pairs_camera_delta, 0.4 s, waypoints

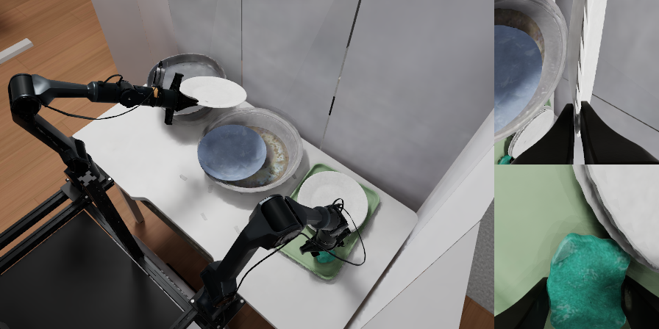R 236 267 1236, 2 54 84, 93 -32 19, 56. L -171 -202 1253, 80 0 60, 29 -88 -38, 5. Camera 1198, 0 -55 -83

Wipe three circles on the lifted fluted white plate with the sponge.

R: position x=-3 y=+8 z=-6 rotation rx=-1.1 ry=-0.4 rz=+0.6 grip=-16 | L: position x=-28 y=-48 z=+22 rotation rx=-7.1 ry=-7.9 rz=-6.1 grip=-5
